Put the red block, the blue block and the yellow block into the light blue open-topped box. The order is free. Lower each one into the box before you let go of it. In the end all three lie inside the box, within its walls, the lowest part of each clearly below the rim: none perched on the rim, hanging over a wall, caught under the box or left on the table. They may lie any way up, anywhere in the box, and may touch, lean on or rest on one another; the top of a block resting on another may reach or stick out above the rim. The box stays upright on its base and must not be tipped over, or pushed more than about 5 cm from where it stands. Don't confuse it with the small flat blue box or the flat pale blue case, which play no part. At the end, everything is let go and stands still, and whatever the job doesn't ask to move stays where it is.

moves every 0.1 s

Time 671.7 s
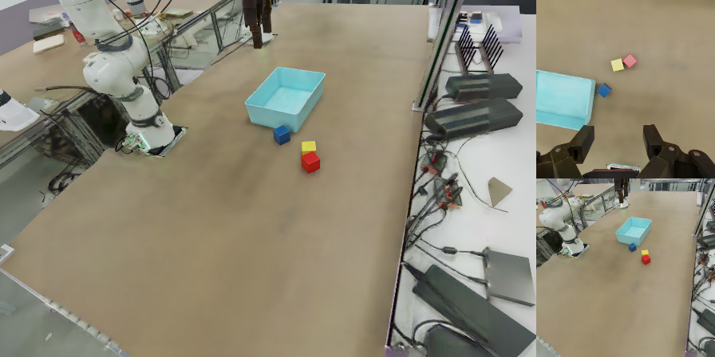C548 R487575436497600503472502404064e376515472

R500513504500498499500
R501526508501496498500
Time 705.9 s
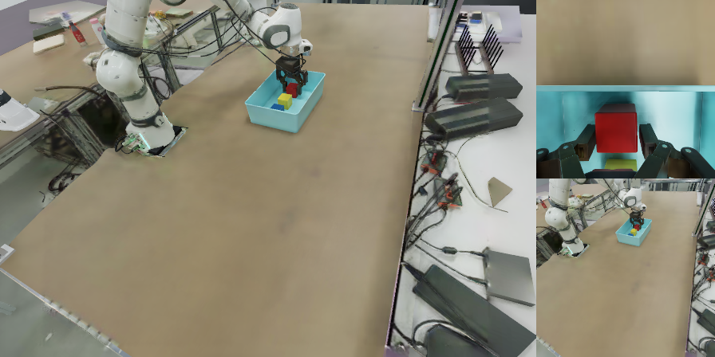C548 R507678539498600503589503455057e420542493

R501501493495502498510
R500500495496501499500
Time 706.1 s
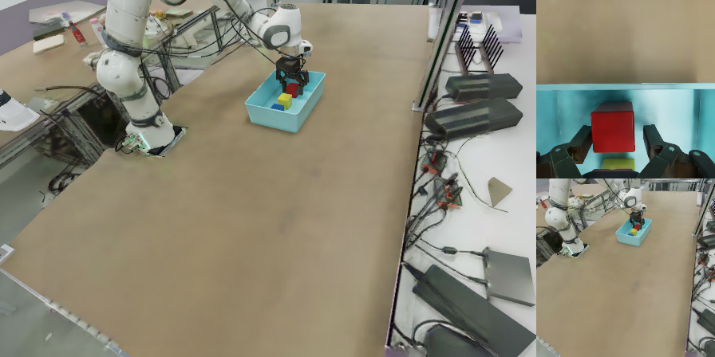C548 R508679538499600501589501454064e420542493

R499498497
R499498498
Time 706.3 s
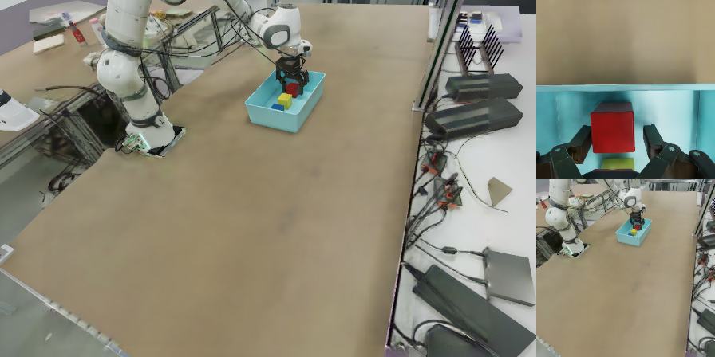C548 R508679538500600500589500454064e420542494

R499498498
R498498498
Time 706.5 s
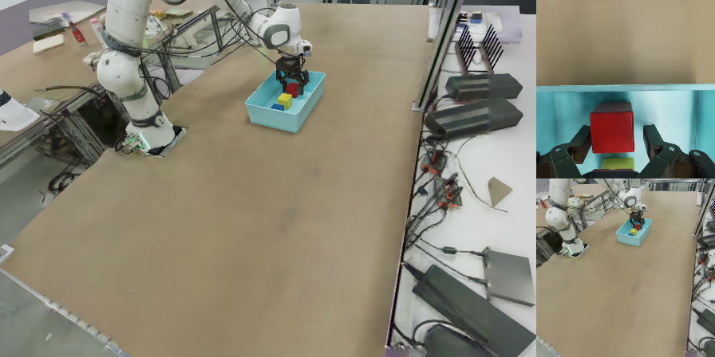C548 R508679538500600500589500454064e420542494

R498498498
R498498499
R497498499
R497498499
R497498499
R497498499
R498498499
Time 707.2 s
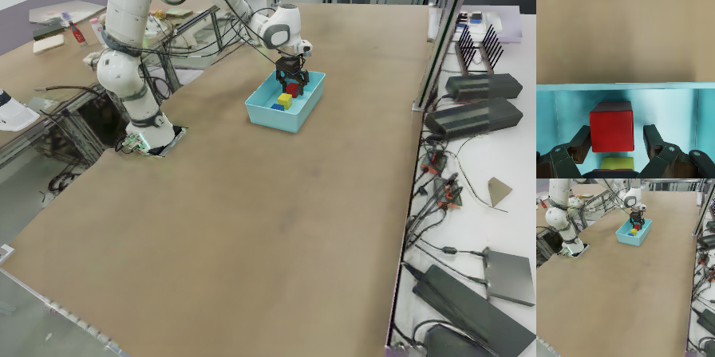C548 R508679537500600499589500454064e420542494

R498498499
R499498500
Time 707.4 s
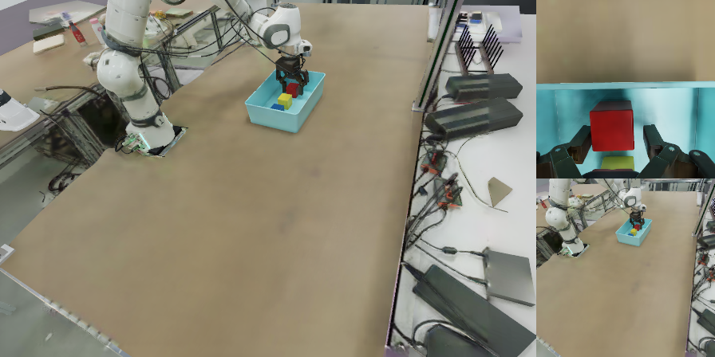C548 R508678537500600499589500454064e420542494

hold
hold
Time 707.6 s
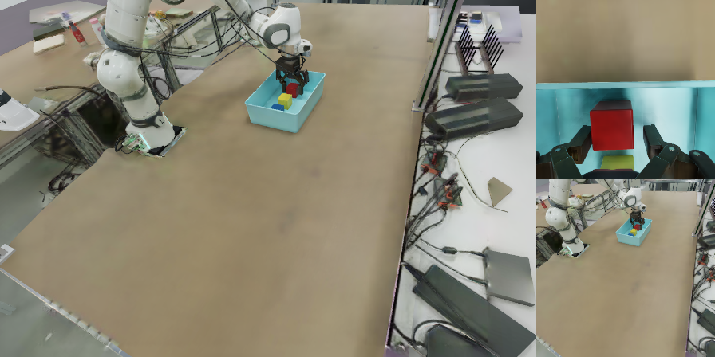C548 R508678537500600499589500454064e420542494

hold
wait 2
R499486500
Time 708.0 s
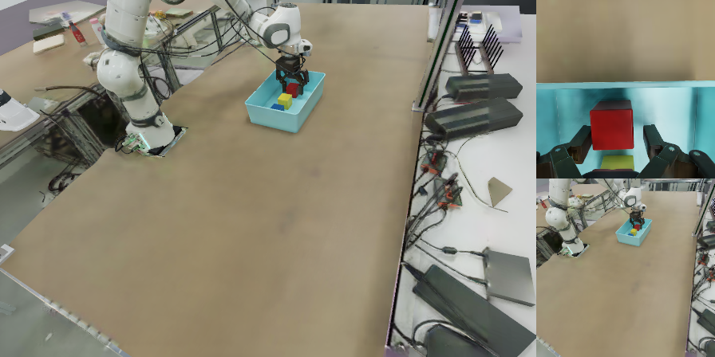C548 R508678537500600499589500454064e419541494

R499472500
R499450500
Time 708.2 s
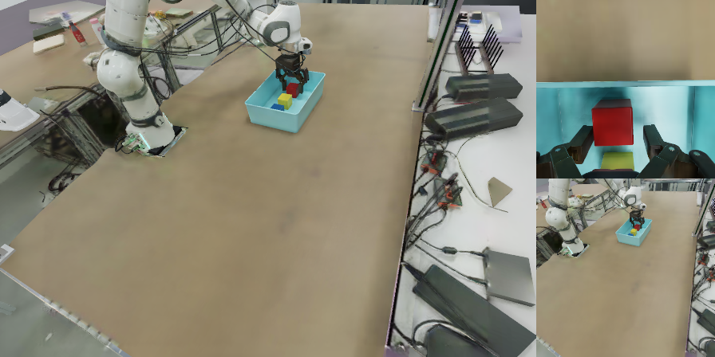C548 R508675537500600499589500454064e418540494

R499434500
R499424501
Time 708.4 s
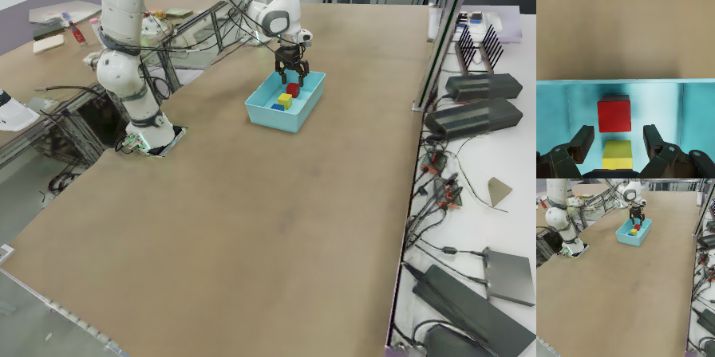C548 R508665537500600497589499454064e414536493

R498421501
R497435502503500501500
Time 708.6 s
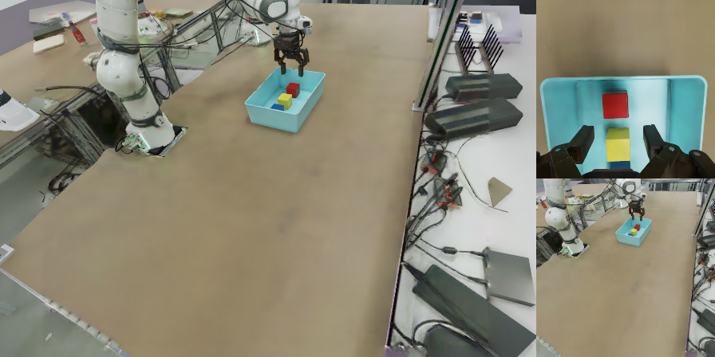C548 R508653536501600497588498453064e410532492

R497450503503500501500
R498473504504499502500
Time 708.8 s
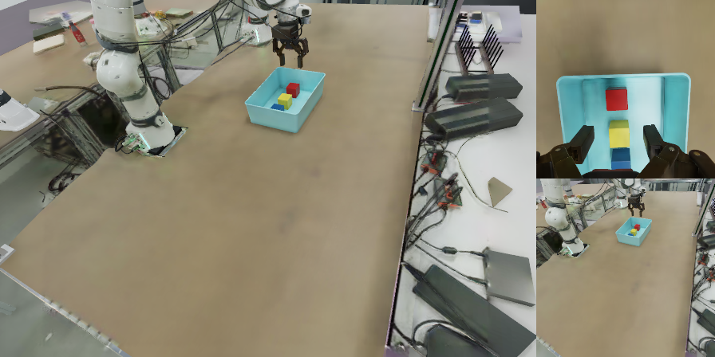C548 R507644536501600496588497453064e406529491

R500491505504499502500
R501501505504499502500
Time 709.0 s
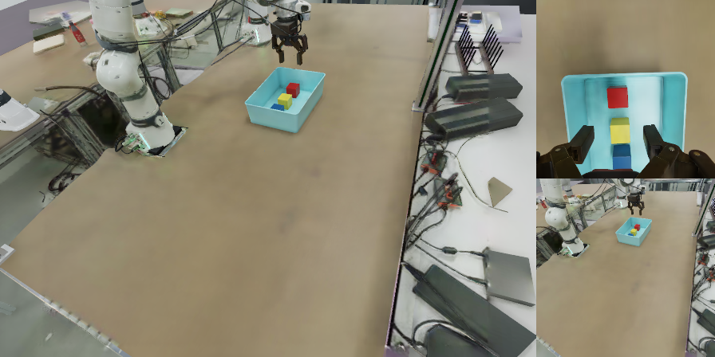C548 R507642536501600496588497453064e405528490

R502504505504499502500
R502504506504499502500
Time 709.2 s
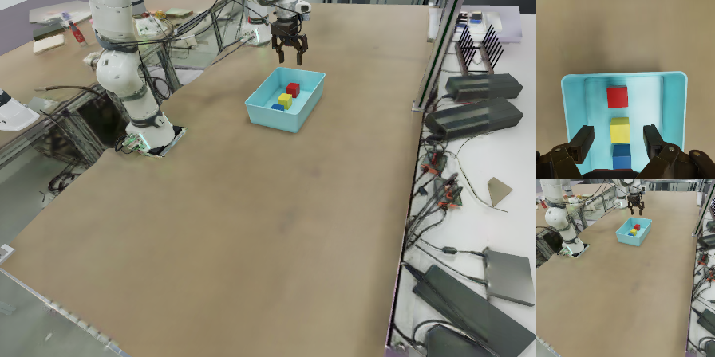C548 R507642536501600496588497453064e405528490

R502504506504498502500
R502504505503498501500
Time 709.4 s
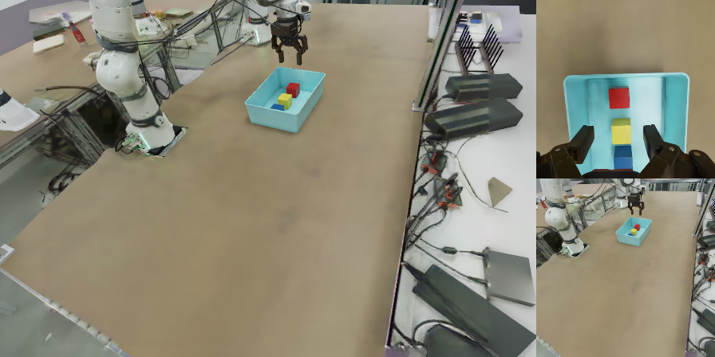C548 R507642536500600498588499453064e405528490

R503504504
R504503504
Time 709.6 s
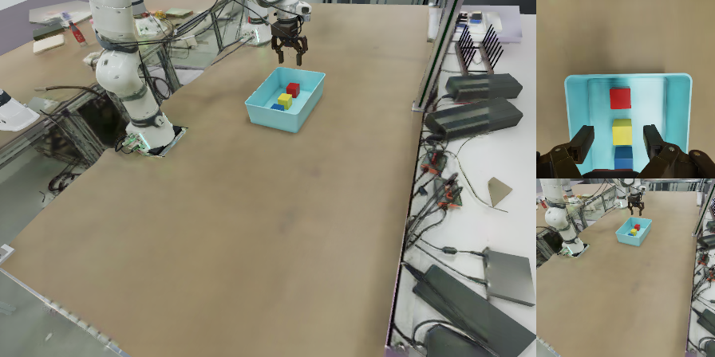C548 R506643537499600499589500454064e405528490

R504501503
R504500503
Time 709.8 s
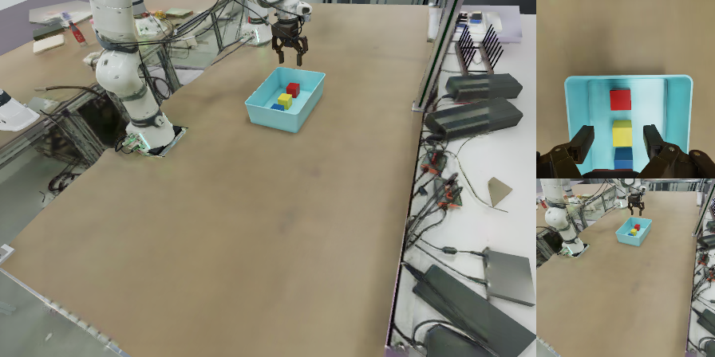C548 R507643537499600499589500454064e406529490

R503499501
R502499501
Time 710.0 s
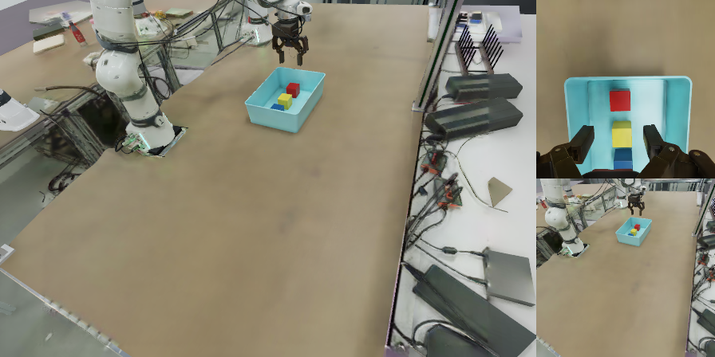C548 R507643537499600500589500454064e406529490

hold
hold
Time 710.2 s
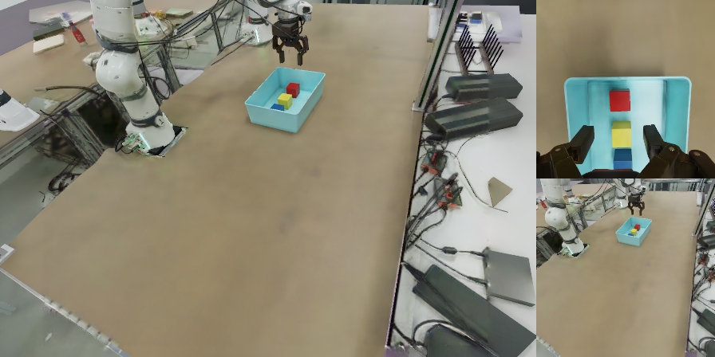C548 R507643537499600500589500454064e406529490

hold
hold
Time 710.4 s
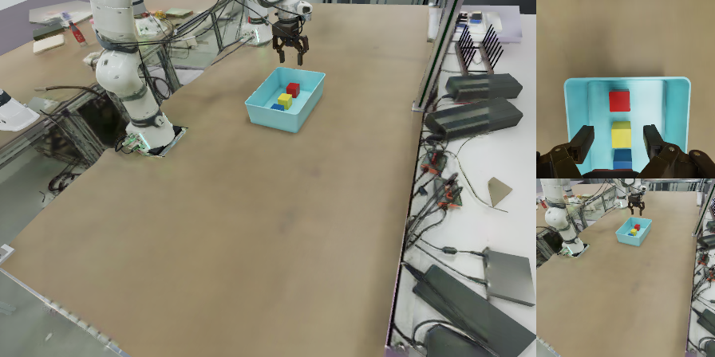C548 R508643538500600500589500454064e406529490

hold
hold
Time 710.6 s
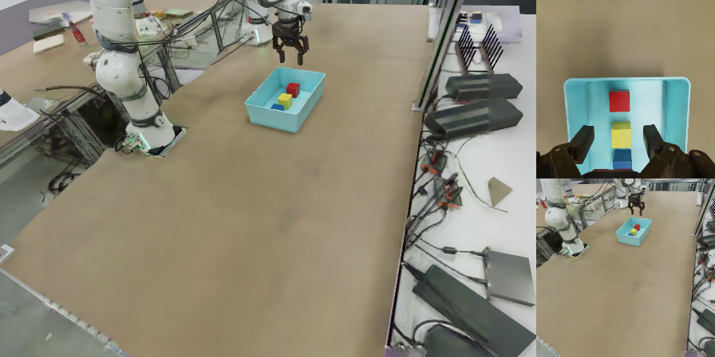C548 R508643538500600500589500454064e406529490

hold
hold
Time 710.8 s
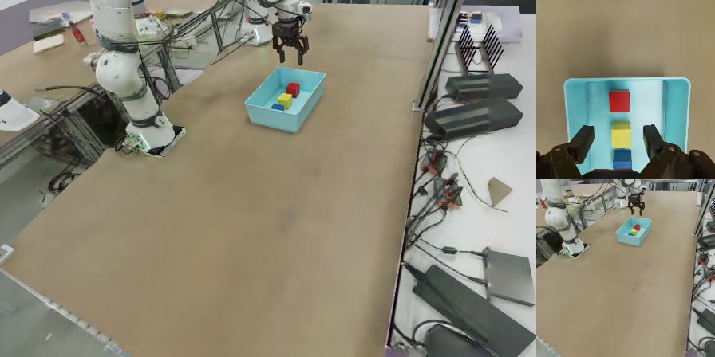C548 R508643538500600500589500454064e406529490

hold
hold
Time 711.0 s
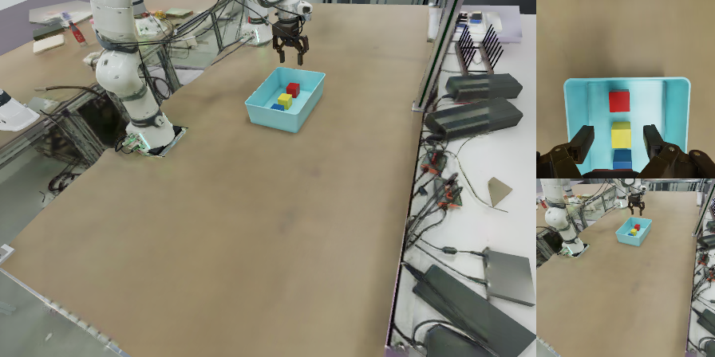C548 R508643538500600500589500454064e406529490

hold
hold
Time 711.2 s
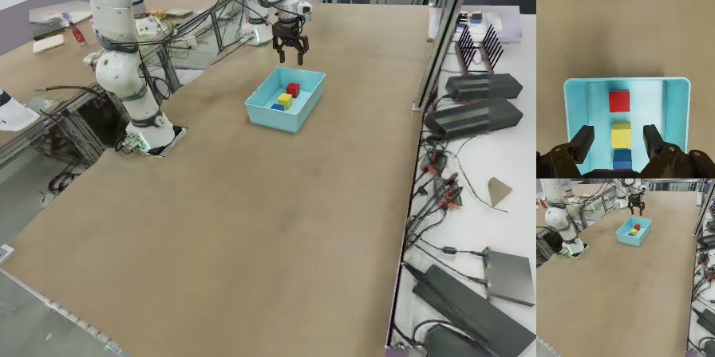C548 R508643538500600500589500454064e406529490

done
